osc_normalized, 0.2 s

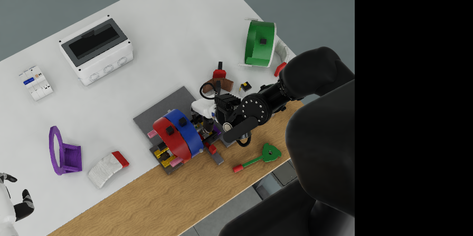R 412 -67 54, -13 65 -75, 99 7 -11, 22, tips -110 116 151, -124 163 166, -106 114 121, -122 112 104, -143 110 95. L 416 408 291, 46 -64 -61, 88 24 42, 26, tips 48 113 187, 51 175 197, 52 125 145, 71 130 131, 93 133 126. Camera 27 244 1173, 36 -22 -91, -52 -85 0

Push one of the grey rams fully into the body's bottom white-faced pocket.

[-0.001, -0.003, 0.000, 0.000, 0.000, 0.000, 1.00, 0.000, 0.000, 0.000, 0.000, 0.000, 0.000, 0.000, 0.000, 0.000, 0.000, 0.000, 0.000, 0.000, 0.000, 0.000, 0.000, 0.000, 0.000, 0.000, 0.000, 0.000, 0.38, 0.000, 0.000, 0.000, 0.000, 0.000, 0.000, 0.000, 0.000, 0.000, 0.000, 0.000, 0.000, 0.000, 0.000, 0.000]
